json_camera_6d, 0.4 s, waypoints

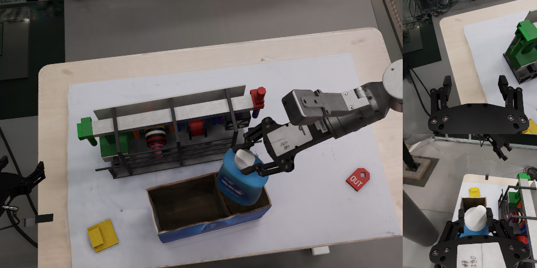R 74 39 687, -86 42 30, -32 -89 33, 31. L -369 65 873, 13 -57 81, 99 15 -6, 70. Camera 1030, 0 -36 -93
{"right": {"position": [0.074, 0.039, 0.687], "rotation": [-0.404, -0.189, -0.895, -0.316, -0.889, 0.330], "gripper": 0.031}, "left": {"position": [-0.369, 0.065, 0.873], "rotation": [0.088, -0.806, -0.585, 0.987, 0.150, -0.058], "gripper": 0.070}}

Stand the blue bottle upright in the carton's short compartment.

{"right": {"position": [0.083, 0.038, 0.690], "rotation": [-0.420, -0.191, -0.887, -0.315, -0.886, 0.340], "gripper": 0.000}, "left": {"position": [-0.369, 0.065, 0.873], "rotation": [0.088, -0.806, -0.585, 0.987, 0.150, -0.058], "gripper": 0.070}}
